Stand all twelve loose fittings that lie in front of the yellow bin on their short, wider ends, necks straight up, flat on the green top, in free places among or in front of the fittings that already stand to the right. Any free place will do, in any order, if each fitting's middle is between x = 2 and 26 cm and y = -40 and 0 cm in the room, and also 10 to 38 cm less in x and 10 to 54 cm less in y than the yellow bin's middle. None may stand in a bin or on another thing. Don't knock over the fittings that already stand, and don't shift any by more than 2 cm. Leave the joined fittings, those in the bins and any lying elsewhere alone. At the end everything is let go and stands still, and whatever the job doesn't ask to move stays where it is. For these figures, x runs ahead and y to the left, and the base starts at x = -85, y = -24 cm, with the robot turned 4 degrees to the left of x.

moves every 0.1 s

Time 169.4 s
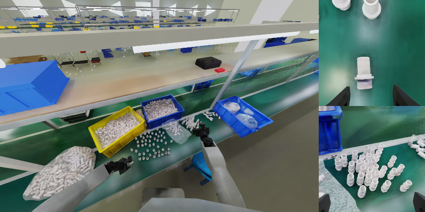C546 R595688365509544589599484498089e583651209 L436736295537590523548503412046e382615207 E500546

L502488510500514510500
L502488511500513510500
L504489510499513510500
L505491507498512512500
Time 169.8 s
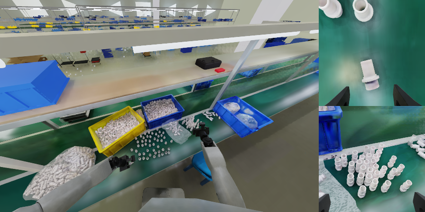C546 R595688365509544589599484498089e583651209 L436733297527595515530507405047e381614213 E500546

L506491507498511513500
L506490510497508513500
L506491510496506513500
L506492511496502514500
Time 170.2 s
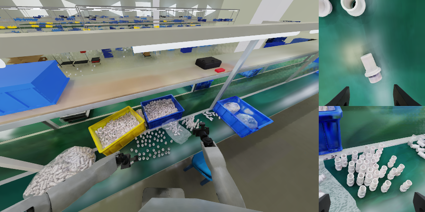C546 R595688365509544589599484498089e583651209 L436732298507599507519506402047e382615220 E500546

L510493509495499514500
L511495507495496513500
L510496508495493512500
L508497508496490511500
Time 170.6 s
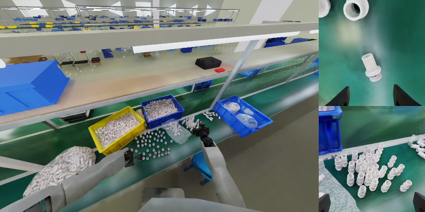C546 R595688365509544589599484498089e583651209 L438730299488599498525502403047e387620227 E500546

L506498508496488510500
L505500505496487509500
L506506497495484509500e580562448
L509515481493486506500e573552453
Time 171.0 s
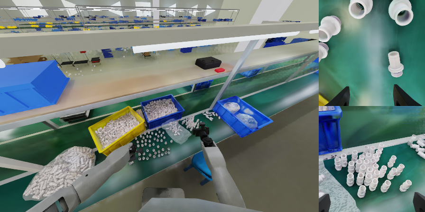C546 R595688365509544589599484498089e583651209 L438728307478598497534505406047e399631223 E500546

L509519476493489504500e564542459
L505518481495492503500e553531467
L504517485496495501500e542522476
L507515487497498499500e530514484
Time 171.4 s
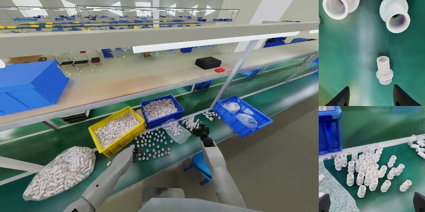C546 R595688365509544589599484498089e583651209 L438733303475596491542502409047e415641214 E500546

L508512491
L505506495
L502502498e513504494
Le511503494
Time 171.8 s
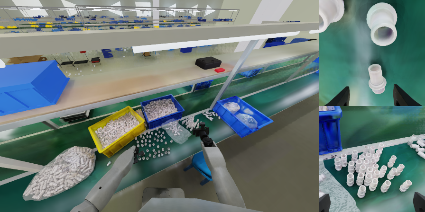C546 R595688365509544589599484498089e583651209 L438735302475596490542502409047e419643212 E500546

L503500498
L507502495
L503501497
L499499499
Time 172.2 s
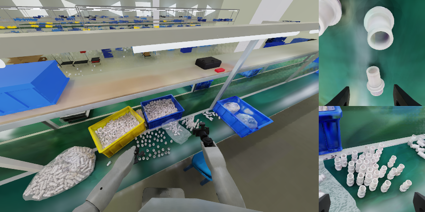C546 R595688365509544589599484498089e583651209 L440736301476597490542501409047e421644211 E500546

hold
hold
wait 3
L500500500
hold
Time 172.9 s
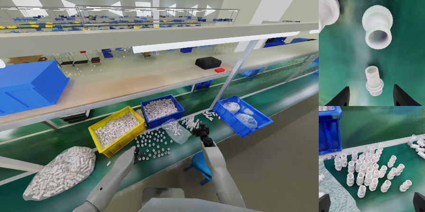C546 R595688365509544589599484498089e583651209 L440736301476597489542500409047e422644211 E500546

L500501500e517505492
L500502499e522507490
L506504496
L509505493
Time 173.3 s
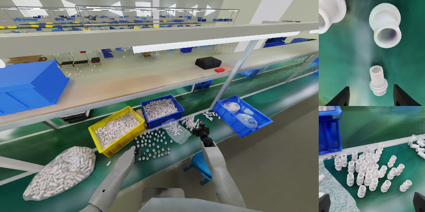C546 R595688365509544589599484498089e583651209 L440736301476597490542501409047e427646209 E500546

L502503497e517504494
L499502500e520505493
L503503498
L509504495499501499500
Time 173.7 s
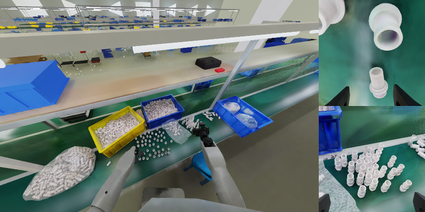C546 R595688365509544589599484498089e583651209 L439737301476597490542501409047e432648207 E500546

L503506497
L499507500e519504497
L499508501e522504497
L505508500
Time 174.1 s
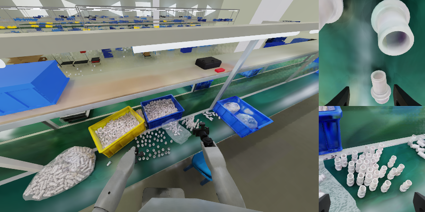C546 R595688365509544589599484498089e583651209 L438740301475596490542501409047e437649206 E500546

L509509496
L502507499
L500504501e513501499
Le512501498
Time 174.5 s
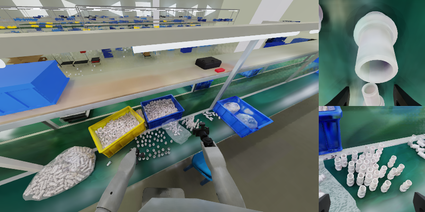C546 R595688365509544589599484498089e583651209 L438743301475596489542501409047e440650206 E500546

L504500500
L505500499
hold
hold
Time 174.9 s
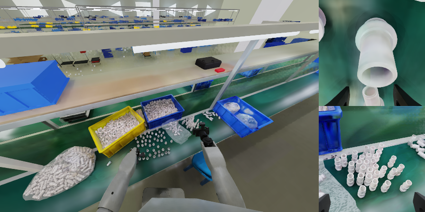C546 R595688365509544589599484498089e583651209 L440743301476596489542501409047e441650206 E500546

hold
hold
L500499500500500500460
L500499500500500500460
L500499500500500500468
